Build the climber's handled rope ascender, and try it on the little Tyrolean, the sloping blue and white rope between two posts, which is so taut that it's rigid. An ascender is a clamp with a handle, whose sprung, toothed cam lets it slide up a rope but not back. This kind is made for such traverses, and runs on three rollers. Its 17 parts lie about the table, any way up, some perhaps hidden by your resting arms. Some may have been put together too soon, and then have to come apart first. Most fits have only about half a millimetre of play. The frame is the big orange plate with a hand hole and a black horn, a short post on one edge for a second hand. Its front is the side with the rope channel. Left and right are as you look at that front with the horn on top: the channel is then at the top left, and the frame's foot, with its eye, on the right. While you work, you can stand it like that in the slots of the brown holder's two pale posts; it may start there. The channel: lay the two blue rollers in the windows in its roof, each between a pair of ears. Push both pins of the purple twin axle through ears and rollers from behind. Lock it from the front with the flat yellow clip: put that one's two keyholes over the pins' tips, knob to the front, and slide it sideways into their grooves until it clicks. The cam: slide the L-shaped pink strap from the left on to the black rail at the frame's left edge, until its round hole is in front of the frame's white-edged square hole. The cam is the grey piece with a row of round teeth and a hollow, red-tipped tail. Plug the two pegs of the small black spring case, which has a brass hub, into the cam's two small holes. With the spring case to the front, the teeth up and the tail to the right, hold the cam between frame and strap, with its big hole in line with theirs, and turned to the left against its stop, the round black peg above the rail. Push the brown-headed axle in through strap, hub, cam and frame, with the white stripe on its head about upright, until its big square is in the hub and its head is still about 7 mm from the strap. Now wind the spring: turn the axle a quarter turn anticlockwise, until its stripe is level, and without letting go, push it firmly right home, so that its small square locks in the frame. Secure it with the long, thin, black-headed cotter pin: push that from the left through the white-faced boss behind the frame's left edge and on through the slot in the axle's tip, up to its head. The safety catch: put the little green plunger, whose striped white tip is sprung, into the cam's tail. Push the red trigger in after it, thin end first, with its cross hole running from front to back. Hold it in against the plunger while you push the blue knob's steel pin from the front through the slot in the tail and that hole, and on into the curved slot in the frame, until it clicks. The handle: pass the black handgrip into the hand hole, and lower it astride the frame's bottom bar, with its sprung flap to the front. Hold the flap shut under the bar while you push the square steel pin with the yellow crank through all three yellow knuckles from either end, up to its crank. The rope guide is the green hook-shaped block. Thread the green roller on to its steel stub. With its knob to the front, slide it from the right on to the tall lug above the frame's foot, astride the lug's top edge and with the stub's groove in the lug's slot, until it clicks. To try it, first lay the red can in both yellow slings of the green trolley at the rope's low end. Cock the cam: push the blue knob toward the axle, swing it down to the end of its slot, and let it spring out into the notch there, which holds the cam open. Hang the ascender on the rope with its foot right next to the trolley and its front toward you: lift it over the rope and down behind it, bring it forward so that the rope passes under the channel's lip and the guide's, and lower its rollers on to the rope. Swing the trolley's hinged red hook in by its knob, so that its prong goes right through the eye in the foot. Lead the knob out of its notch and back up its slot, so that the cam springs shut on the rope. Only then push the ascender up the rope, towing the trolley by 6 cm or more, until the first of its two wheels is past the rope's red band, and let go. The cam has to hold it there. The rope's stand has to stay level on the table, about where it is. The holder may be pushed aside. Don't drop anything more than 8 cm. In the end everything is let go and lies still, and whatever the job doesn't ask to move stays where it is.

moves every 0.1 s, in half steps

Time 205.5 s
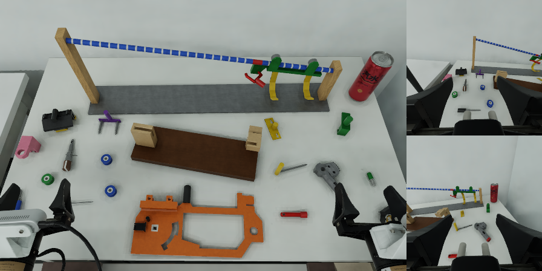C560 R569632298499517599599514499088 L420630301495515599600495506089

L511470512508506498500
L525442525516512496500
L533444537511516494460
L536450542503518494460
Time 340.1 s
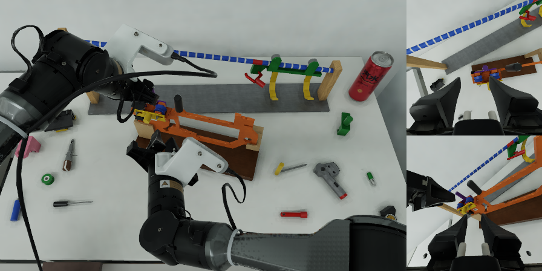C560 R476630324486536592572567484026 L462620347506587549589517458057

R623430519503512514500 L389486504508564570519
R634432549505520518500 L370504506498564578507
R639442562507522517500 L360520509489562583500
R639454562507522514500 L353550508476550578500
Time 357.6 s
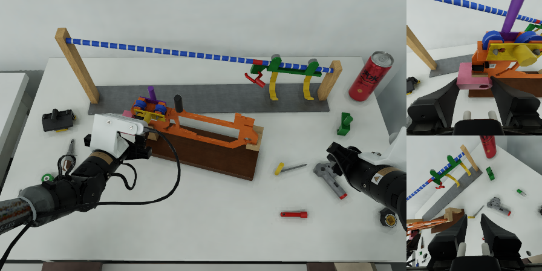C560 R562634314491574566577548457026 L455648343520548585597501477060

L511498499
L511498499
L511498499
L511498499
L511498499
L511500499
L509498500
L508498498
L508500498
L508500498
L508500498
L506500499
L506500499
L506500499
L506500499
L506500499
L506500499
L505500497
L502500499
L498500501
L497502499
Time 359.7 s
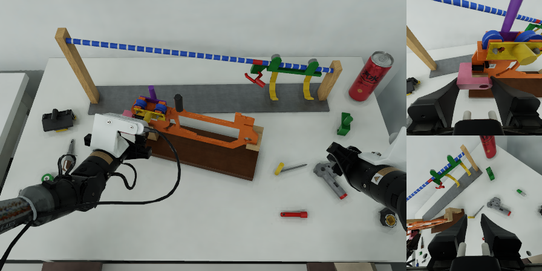C560 R562634314491574566577548457026 L455648343520548585597501476060

L496502500
L497498499
L497496499
L498496496502500499490
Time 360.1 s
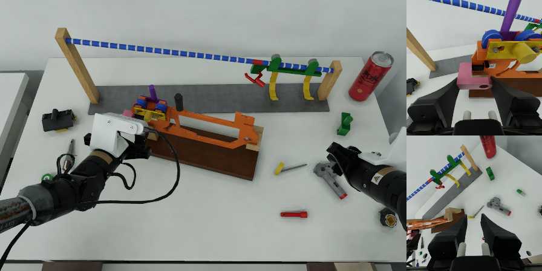C560 R562634314491574566577548457026 L455648343521548585597501475060

L498498496
L497500499
L497502499500500500490
L498504501
L499504503498500501490
L499502503
L498500501
L499498498
L498496496
L497494495502500499490
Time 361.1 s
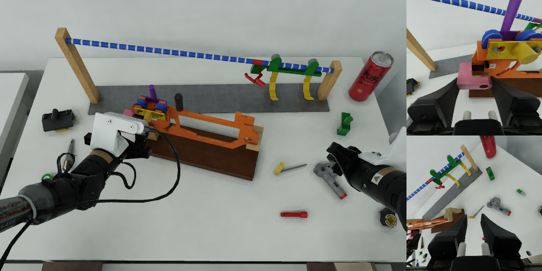C560 R562634314491574566577548457026 L455648343521549585597502475060

L499494494
L499496494
L498496492
L499500494
L497502495
L499502498
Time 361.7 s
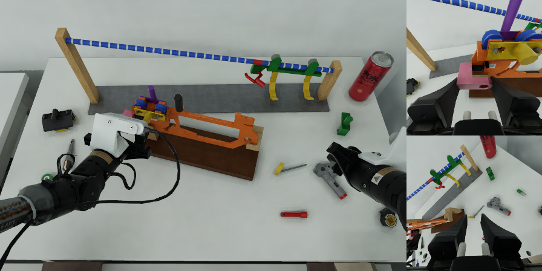C560 R562634314491574566577548457026 L455649343521548585597502475060

L500504500
L499504503500498500490
L499504503497498499490
hold
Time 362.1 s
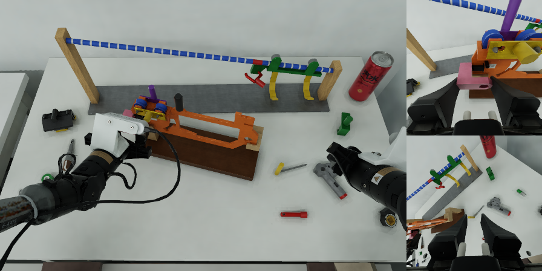C560 R562634314491574566577548457026 L455649344521548585597502475060

L500502500
L500500500
L501496497
L500492496500500500490
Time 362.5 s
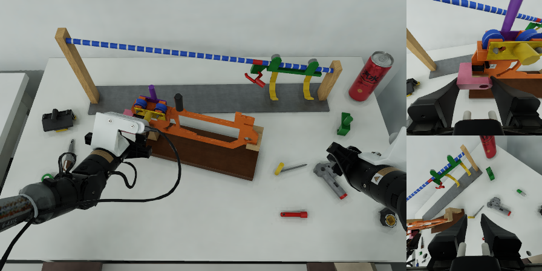C560 R562634314491574566577548457026 L455649344520549585597502476060

L500488496502500499490
L500490496
L500494496
L502496495
L503498494
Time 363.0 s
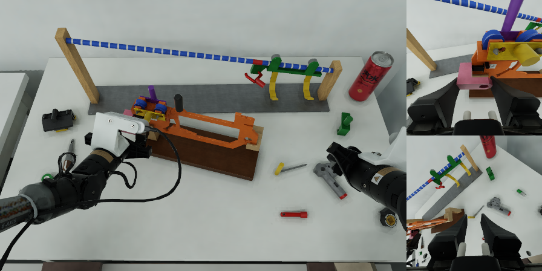C560 R562634314491574566577548457026 L455649344520549585597502476060

L505498493
L506498494
L506498494
L506498494
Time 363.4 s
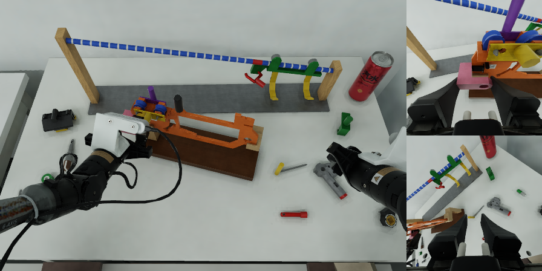C560 R562634314491574566577548457026 L455649343520549585597502477060

L506498494
L506498494
L506498494
L506498494
L506498494
L506498494
L506498494
L506498494
L506498494
L506498494
L506498494
L500498496
L494498497
L495498498
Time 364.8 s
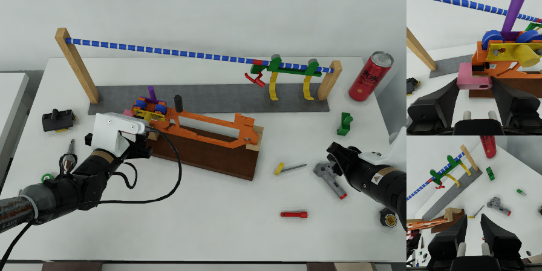C560 R562634314491574566577548457026 L455649343520548585597502476060

L492498498
L488498499
L487498500
L484498499
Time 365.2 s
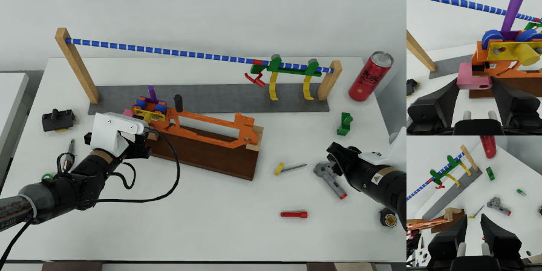C560 R562634314491574566577548457026 L455649344521548585597502474060

L484498499
L482498500
L484498499
L484498499
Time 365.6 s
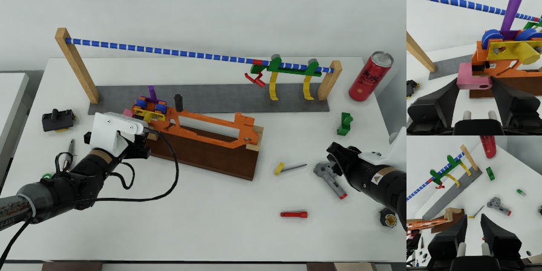C560 R562634314491574566577548457026 L455649344522548585596503473060

L484498499
L484498499
L484498499
L485498501
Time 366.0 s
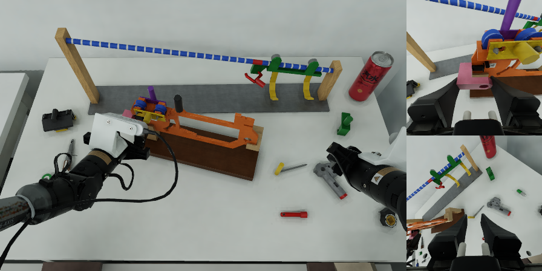C560 R562634314491574566577548457026 L455649343523548585596503473060

L488498502499494498490
L490498503
L492498502
L492500502
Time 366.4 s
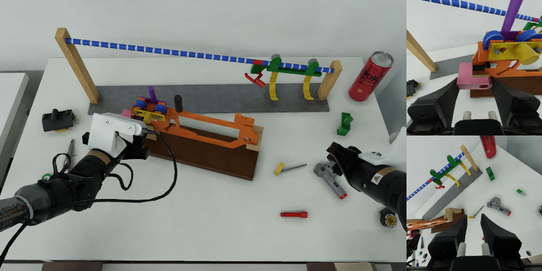C560 R562634314491574566577548457026 L454648343522548585596503473060

L494500501
hold
hold
hold
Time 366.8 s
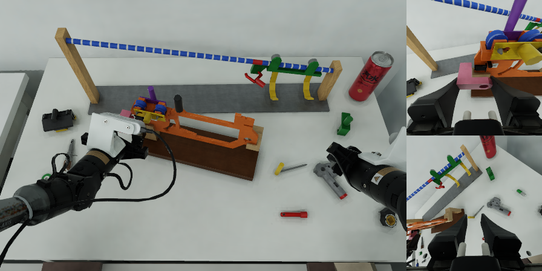C560 R562634314491574566577548457026 L453648343521548585597502474060

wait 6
L507500501501502497490
L511498499
L509498500
L507498501
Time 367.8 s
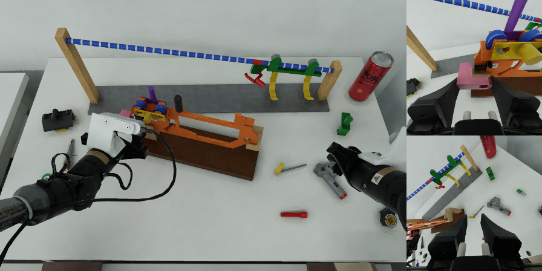C560 R562634314491574566577548457026 L454648343521548585597502474060

L507498501
L507498501
L507498501
L507498501
L507498501
L504498500
L503498501
hold
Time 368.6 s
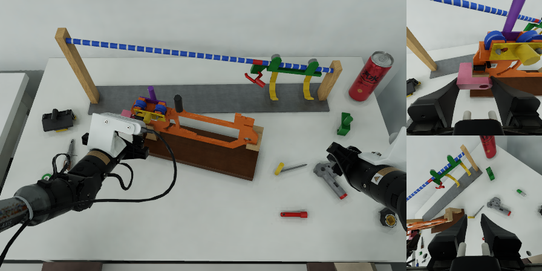C560 R562634314491574566577548457026 L454648343522548585597501474060

hold
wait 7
L503500501
L504500500502500499490
L504500500
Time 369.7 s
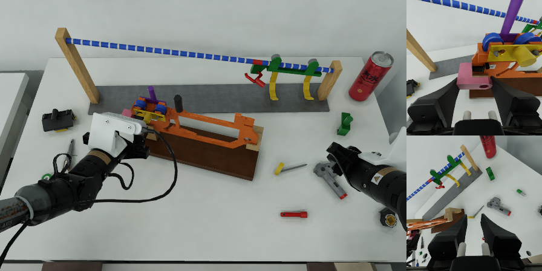C560 R562634314491574566577548457026 L455648343523547585596501474060

L504502498
L503502496
L503504496
L505504497
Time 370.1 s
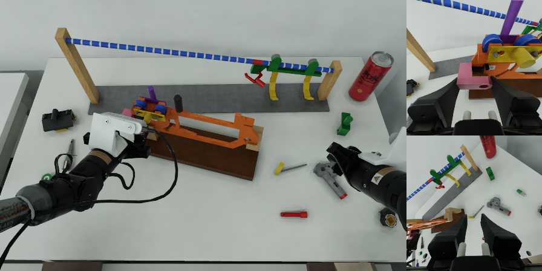C560 R562634314491574566577548457026 L455648343522547586597500475060

L507504496
L507504496
L509504495
L511504494
